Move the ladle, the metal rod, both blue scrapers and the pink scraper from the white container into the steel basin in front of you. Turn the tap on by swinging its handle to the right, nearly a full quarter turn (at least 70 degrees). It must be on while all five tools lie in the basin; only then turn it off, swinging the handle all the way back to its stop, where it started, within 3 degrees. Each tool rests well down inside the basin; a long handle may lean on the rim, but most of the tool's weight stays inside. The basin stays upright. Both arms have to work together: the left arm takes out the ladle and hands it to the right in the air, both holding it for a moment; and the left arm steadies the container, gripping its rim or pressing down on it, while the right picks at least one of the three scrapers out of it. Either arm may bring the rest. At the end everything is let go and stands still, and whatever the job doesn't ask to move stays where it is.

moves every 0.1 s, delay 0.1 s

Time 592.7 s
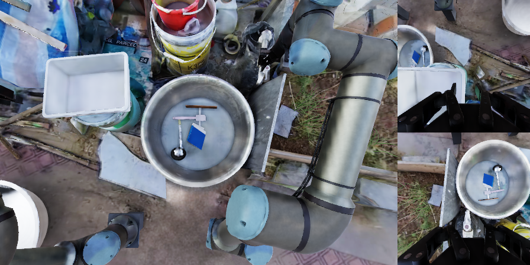C579 R564655339500600500401500515062 L329658310517599502402517491049

R500494500499500500520
R500502500499500500508
hold
hold
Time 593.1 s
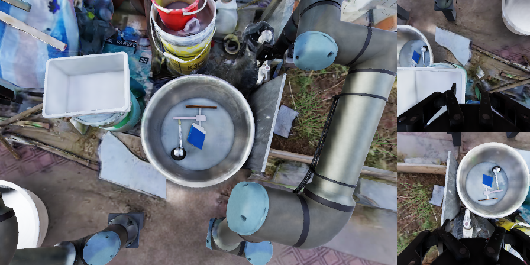C579 R564652339500600500401500516088 L329658310517599502402517491049

hold
hold
hold
hold
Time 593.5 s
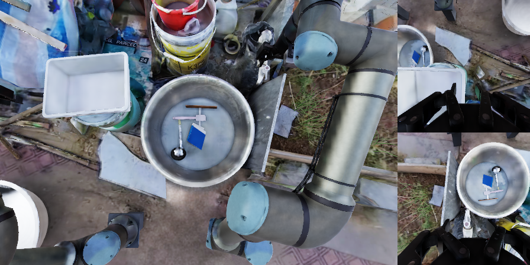C579 R564652339500600500401500516088 L329658310517599502402517491049

hold
hold
hold
hold
